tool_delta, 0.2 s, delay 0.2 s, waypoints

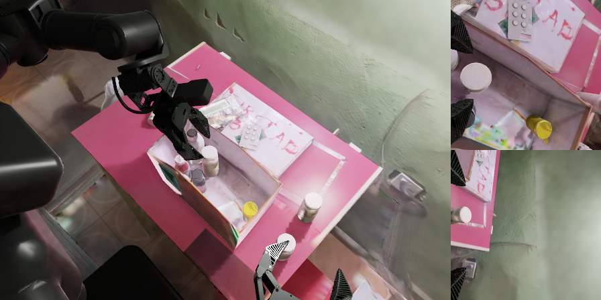R 156 634 165, 47 27 84, 87 4 -50, 95. L -61 755 450, 46 88 -11, -24 0 -97, 58. Camera 876, -1 86 51, 100 1 0

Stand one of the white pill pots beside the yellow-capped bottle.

L500500522499499500501
